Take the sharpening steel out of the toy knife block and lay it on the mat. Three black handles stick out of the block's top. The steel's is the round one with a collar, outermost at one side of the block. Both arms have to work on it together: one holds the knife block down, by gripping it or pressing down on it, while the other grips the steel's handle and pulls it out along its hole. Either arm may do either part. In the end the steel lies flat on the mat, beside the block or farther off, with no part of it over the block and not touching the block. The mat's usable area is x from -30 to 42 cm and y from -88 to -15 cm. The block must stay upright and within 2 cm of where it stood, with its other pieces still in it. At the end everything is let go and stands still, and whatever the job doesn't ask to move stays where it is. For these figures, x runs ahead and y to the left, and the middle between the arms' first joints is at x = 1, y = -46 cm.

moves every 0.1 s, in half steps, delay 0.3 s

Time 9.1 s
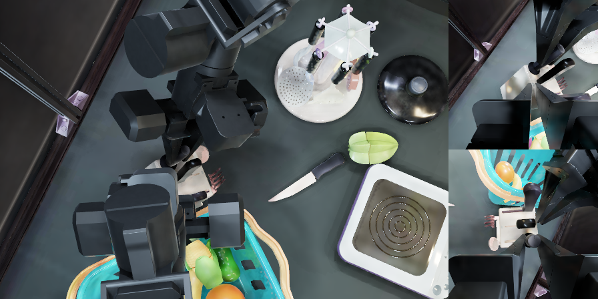C581 R484663271472571435420446475012 L481665263495579561600500507004

L500512496
L500512496
L500512496
R506490504 L500512496
R513480505 L500512496
R513480505 L500512496
R513482505 L500512496
R514478507 L500512496
R518476506 L500512496
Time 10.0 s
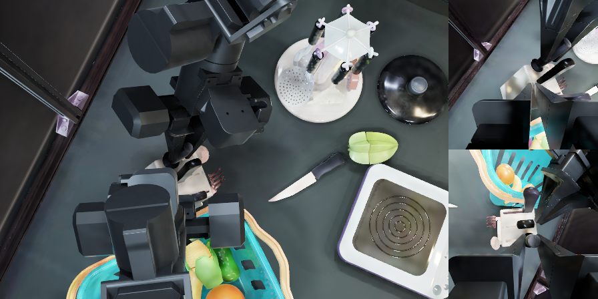C581 R486661272472571435420446475012 L481665263495579561600500507004

R516474506 L500512496
R511482504 L500512496
R511482504 L500512496
R513478505 L500512496
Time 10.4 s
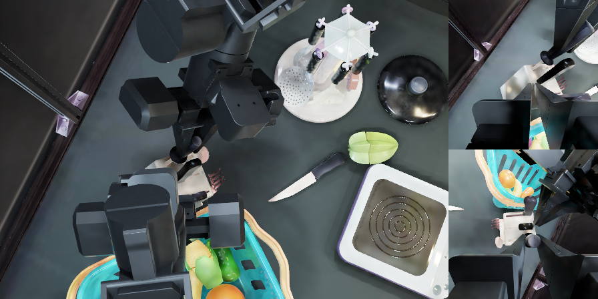C581 R488657273472571435420446475012 L481665263495579561600500507004

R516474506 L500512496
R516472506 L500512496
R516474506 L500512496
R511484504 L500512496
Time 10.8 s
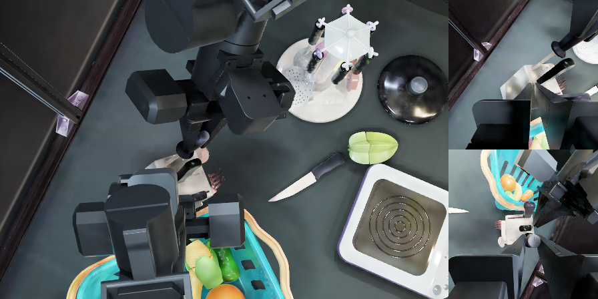C581 R491653274472571435420446475012 L481665263495579561600500507004

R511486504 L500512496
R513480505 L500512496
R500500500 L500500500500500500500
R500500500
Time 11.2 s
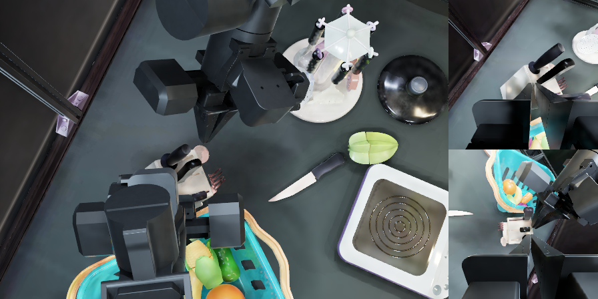C581 R493649275472571435420446475000 L481665263495579561600500507004

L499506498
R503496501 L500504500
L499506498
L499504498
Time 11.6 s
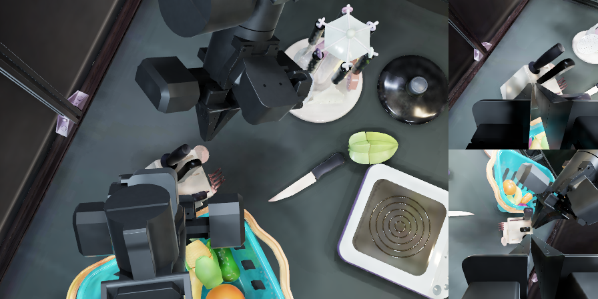C581 R494648276472571435420446475000 L481665263495579561600500507004

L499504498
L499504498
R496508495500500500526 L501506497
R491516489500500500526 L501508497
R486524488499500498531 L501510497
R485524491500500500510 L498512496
